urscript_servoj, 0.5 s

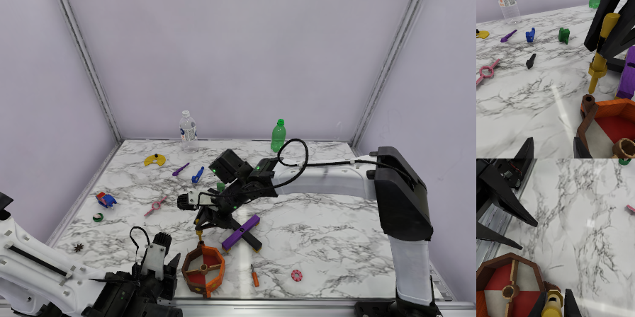R joints 62 117 91 -27 -28 -32, 179 99 133, -15 70 -70, 97 23 1, 11. L joints -100 85 30 -28 -67 -78, 117 168 85, 90 -21 -37, -25 -96 -7, 35. Camera -174 1 659, 77 -1 -64, 0 -100 1
servoj([1.0755, 2.0437, 1.5950, -0.4666, -0.4925, -0.5573]) # right
rq_move(224) # right
servoj([-1.7530, 1.4848, 0.5306, -0.4832, -1.1772, -1.3631]) # left
rq_move(159) # left

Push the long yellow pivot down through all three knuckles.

servoj([1.0761, 2.0635, 1.5899, -0.4562, -0.4897, -0.5504]) # right
rq_move(254) # right
rq_move(160) # left
